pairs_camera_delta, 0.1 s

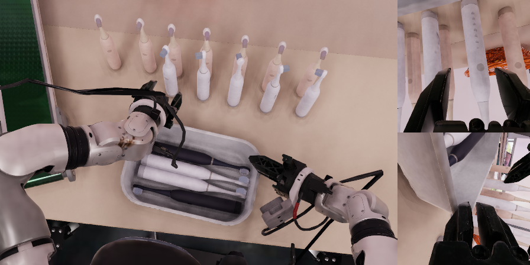R 101 52 917, -78 -38 49, -31 -44 -84, 6. L -59 -77 922, 26 -52 81, -90 -43 2, 41. Camera 972, 0 -28 -96

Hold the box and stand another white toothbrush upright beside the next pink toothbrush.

R: position x=+1 y=+5 z=+5 rotation rx=-1.5 ry=+1.1 rz=-0.2 grip=+2 | L: position x=+7 y=+26 z=-13 rotation rx=-3.6 ry=-2.0 rz=+11.5 grip=+1
